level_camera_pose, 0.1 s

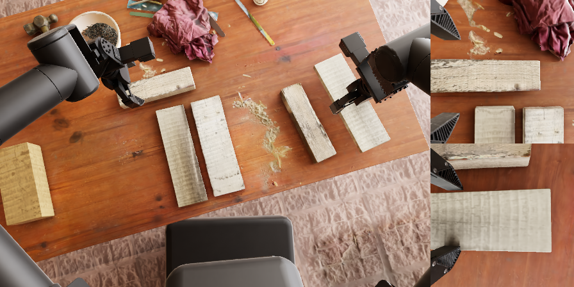R 344 908 271, 1 100 -1, 91 -1 42, 87. L -255 877 321, 20 98 6, 26 1 -96, 108. Camera 945, -4 98 17, 100 4 0
R586727318501600499591499542087 L436719330520598506526501404108

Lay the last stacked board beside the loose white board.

R582724317501600499591499541046
